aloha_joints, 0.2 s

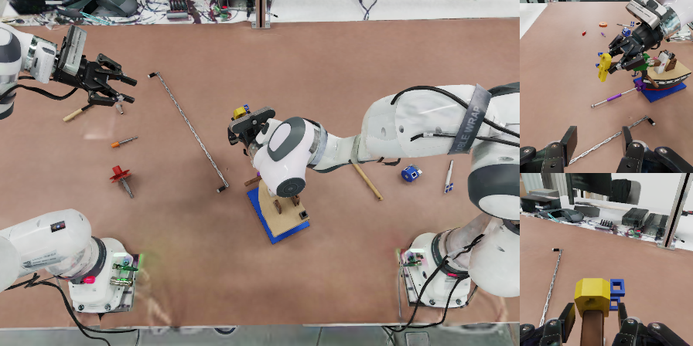R joints 54 20 10 -117 -109 141 129, 398 71 209, 80 35 -49, 42 -90 4, 47. L joints 21 -24 -16 -142 -58 102 119, 406 361 346, 1 -77 -63, -100 -1 0, 48. Camera -85 18 1042, 34 0 -94, -1 -100 -1
[0.369, -0.416, -0.284, -2.483, -1.013, 1.786, 2.083, 0.57, 0.938, 0.342, 0.172, -2.044, -1.894, 2.467, 2.246, 0.56]

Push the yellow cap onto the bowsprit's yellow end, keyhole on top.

[0.369, -0.416, -0.284, -2.483, -1.013, 1.786, 2.083, 0.56, 0.938, 0.354, 0.172, -2.033, -1.895, 2.473, 2.241, 0.55]
